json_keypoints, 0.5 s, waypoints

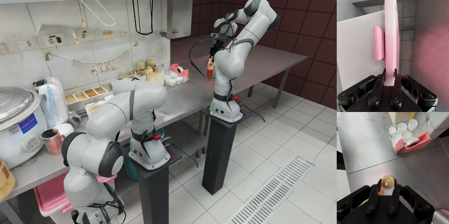R 410 -652 683, 13 30 -94, 94 -34 2, 41. L 145 639 251, 99 1 -14, 14 1 99, 28. Camera -692 685 1264, 66 -51 -55, -62 -79 0
{"right": {"points": [394.6, -688.2, 795.9, 381.7, -641.6, 681.9, 439.2, -662.7, 683.3]}, "left": {"points": [26.5, 638.0, 267.7, 148.7, 639.1, 274.6, 142.0, 638.8, 227.0]}}

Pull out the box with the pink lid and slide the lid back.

{"right": {"points": [392.2, -685.9, 808.9, 396.7, -644.1, 696.0, 416.3, -651.4, 696.0]}, "left": {"points": [-17.1, 636.9, 269.1, 103.1, 637.9, 261.8, 100.2, 637.8, 241.9]}}
